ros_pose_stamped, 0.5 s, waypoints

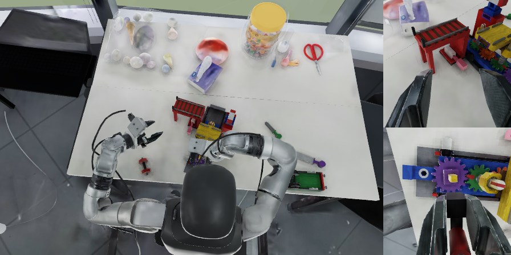R 226 -3 112, 11 29 -95, 99 -13 8, 17. L 296 178 159, 63 -68 -38, -73 -68 0, 45. Camera -41 37 993, 39 2 -92, 9 -100 2
right_pose: {position: {x: 0.2261, y: -0.0030, z: 0.1123}, orientation: {x: -0.738, y: -0.657, z: -0.137, w: 0.071}}
right_gripper: {position: 0.0167}
left_pose: {position: {x: 0.2961, y: 0.1776, z: 0.1585}, orientation: {x: 0.760, y: -0.332, z: 0.511, w: 0.224}}
left_gripper: {position: 0.0452}

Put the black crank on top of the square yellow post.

right_pose: {position: {x: 0.2310, y: 0.0138, z: 0.1025}, orientation: {x: -0.726, y: -0.672, z: -0.114, w: 0.090}}
right_gripper: {position: 0.0002}
left_pose: {position: {x: 0.2963, y: 0.1777, z: 0.1586}, orientation: {x: 0.760, y: -0.332, z: 0.512, w: 0.225}}
left_gripper: {position: 0.0461}
